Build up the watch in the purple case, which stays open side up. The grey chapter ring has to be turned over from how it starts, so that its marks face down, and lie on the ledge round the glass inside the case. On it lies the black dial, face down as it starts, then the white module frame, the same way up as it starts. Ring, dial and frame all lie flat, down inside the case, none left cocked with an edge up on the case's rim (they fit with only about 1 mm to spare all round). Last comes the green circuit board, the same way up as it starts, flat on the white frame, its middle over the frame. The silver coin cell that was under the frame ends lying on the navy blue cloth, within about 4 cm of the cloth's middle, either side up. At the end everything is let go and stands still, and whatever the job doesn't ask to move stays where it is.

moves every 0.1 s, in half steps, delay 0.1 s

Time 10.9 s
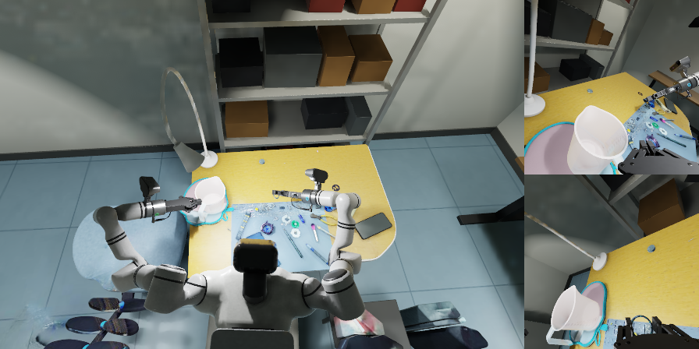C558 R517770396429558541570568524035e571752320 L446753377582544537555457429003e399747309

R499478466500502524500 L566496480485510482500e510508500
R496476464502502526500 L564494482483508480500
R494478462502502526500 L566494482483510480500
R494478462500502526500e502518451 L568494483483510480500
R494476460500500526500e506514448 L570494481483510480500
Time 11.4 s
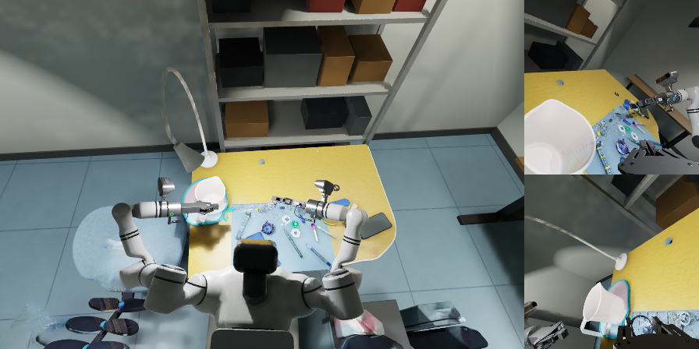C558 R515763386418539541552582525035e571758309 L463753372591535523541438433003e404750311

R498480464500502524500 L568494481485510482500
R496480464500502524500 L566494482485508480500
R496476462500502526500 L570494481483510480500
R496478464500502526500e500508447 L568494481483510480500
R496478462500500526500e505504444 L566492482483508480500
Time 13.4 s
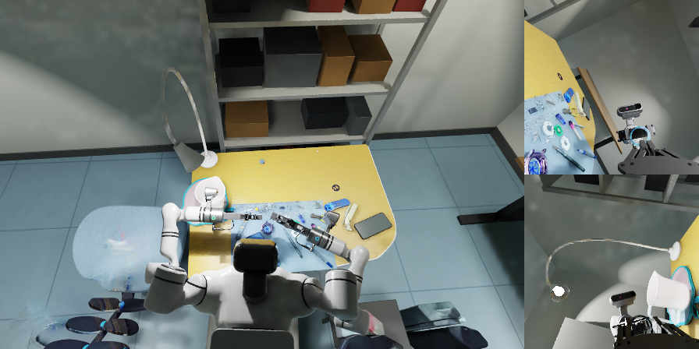C558 R511749362410489542500597526035e572760277 L503750360600500497498410457003e420759311

hold
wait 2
L516500501
L526500500
L530500497
L524500500e492498501
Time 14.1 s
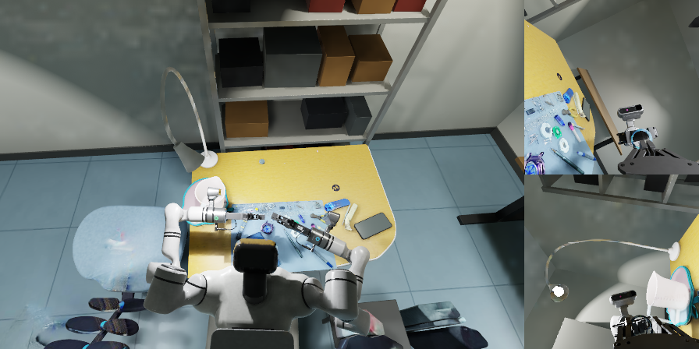C558 R511749362410490542501597526035e572760277 L506750360600500497498410457003e421759311

L520498499e486494502
L505498503
L506500501
L512500500
L516500499e490496504
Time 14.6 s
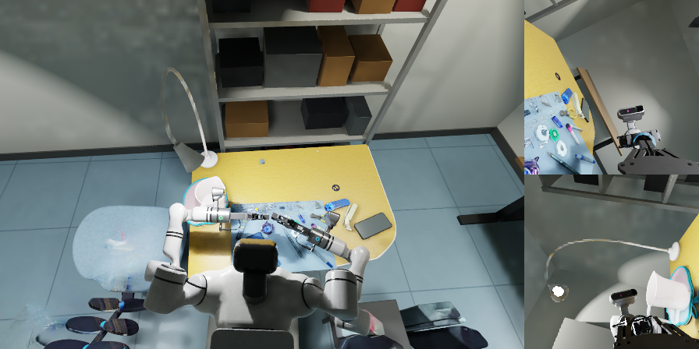C558 R511749362410490542501597526035e572760277 L510750360600500497498409458003e420758312

L512498498e484494502
L504498501
L504498501
L504498499500500500518
L504498499500500500518
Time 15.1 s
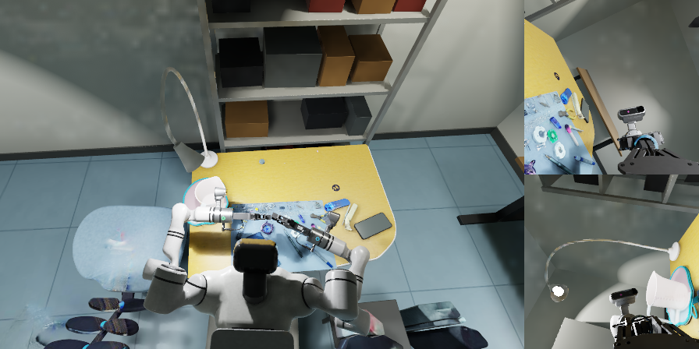C558 R511749362410490542501597526035e572760277 L512750360600500497498409458006e418758312

L504500497500500500511
L502498498500500500506
L502498498500500500506e494496503
L502498498500502500506
L502498498500502500506
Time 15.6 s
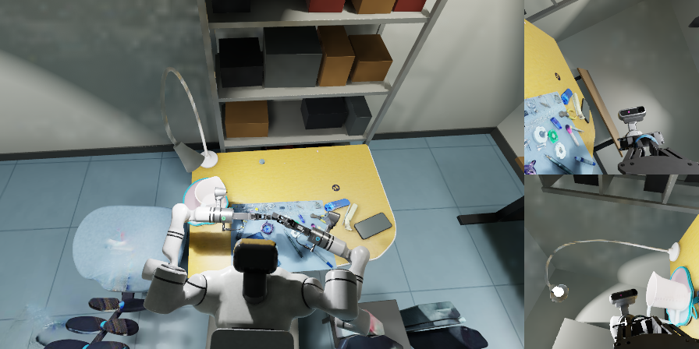C558 R512749362410490542501597526035e572760277 L512750360600500497499409458014e418758312

L502498498500500500506
L502498498500500500506
L502498498500502500506
L502498498500502500506
L502498498500500500506
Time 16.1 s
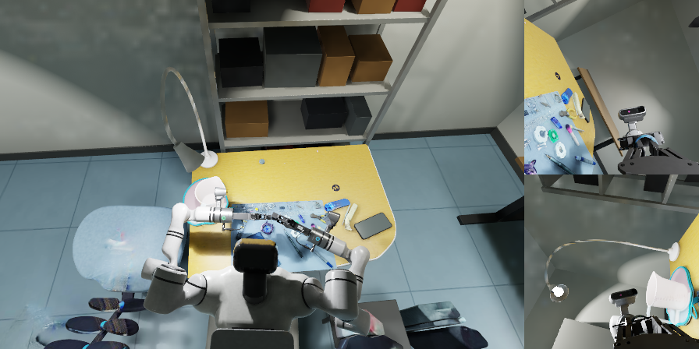C558 R512749362410490542501597526035e572760277 L512750360600500497499409458014e417757312

L502498498500500500506
L502498498500500500506
L502498500500500498506
L502498500500502498506
L502498498500502500506
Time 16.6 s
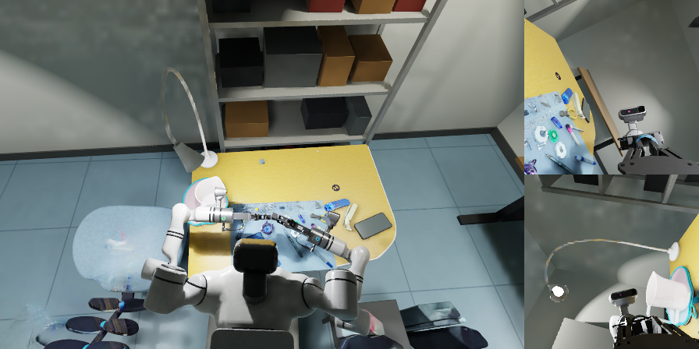C558 R512750362410490542501597526035e572760277 L512750360600500497499409458014e417757312

L502496498500500500506
L502496498500500500506
L502498500500500500506
L502498500500500500506
L502498500500500500506
R500500500500500500514 L502498500500500500506
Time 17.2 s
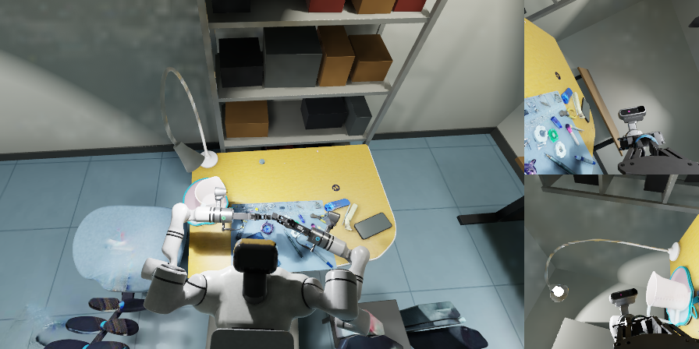C558 R512749362410490542501597526035e572760277 L512750360600500497499409458014e417757312

R500500500500500500511 L502498498502500500506
R500498500500500500506 L502498498500500500506
L502500500500500500506
L502502500500500500506
L502502500500500500506
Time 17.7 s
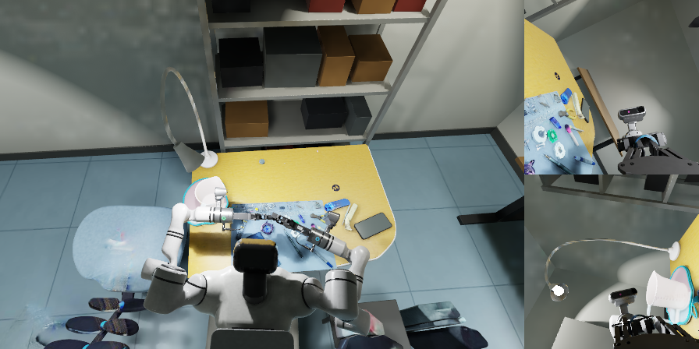C558 R511749362410490542501597526046e573760277 L513749360600500497499409458014e417757312

R527500502 L498502500500502500506
R551500500 L494500501500500500506
R558506507496504486500 L494516499501500516506
R553510512491508471500 L494534501501498532506
R553512518492510463500e569462491 L492542503502498540506
R555516518490510463500e570458495 L492542503502498540506
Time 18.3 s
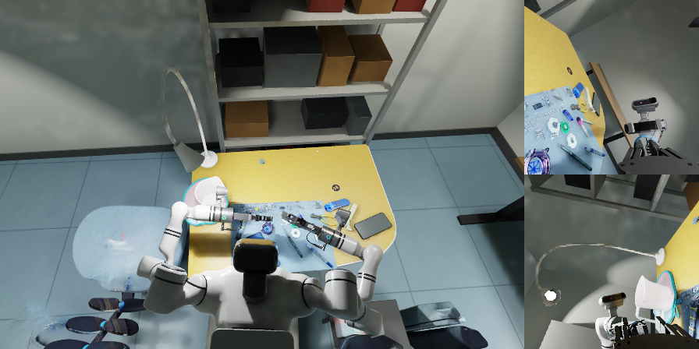C558 R522750363411503545513597521046e582756277 L512754360599515497512410459014e414755314

R558520521488508463500 L492542503502500540506
R559522527490508463500 L492542503502500540506
R560522535492508465500 L492540503504498538506
R561524539490508465500 L492540503504500538506
R536514525495504479500 L495524505504500524506
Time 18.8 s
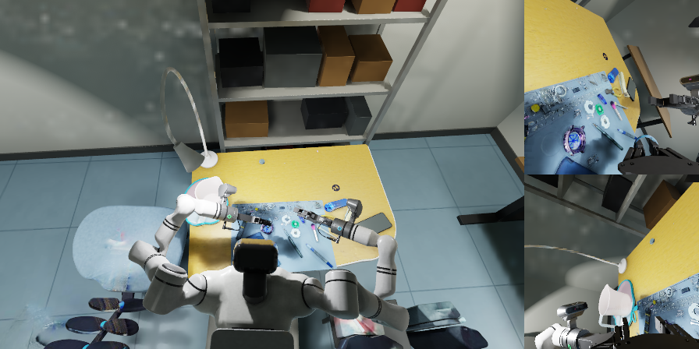C558 R537756370420535549544589509046e597745280 L511765360588548498544419460014e408747324

R537512527497504478500 L494520503503500522506
R548522537492506473500 L494532501501500530506
R539516530495504479500 L496522501504502524506
R537516531495504479500 L494520503504500524506
R547524539492506473500 L492528501501498530506
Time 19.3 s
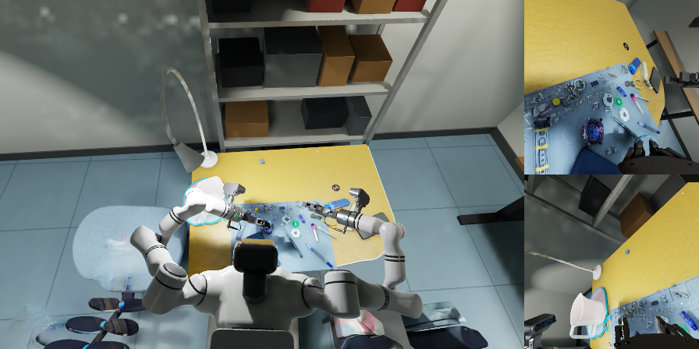C558 R547761378431553550561579501046e605736288 L510771360575566499560431460014e410739333

R542516536496504476500 L496520503502502524506
R540516534497504478500 L496518503502502524506
R547524541492506475500 L492526503501498530506
R542518536492506477500 L496520503502500526506
R540516538494504477500 L496518503502502524506
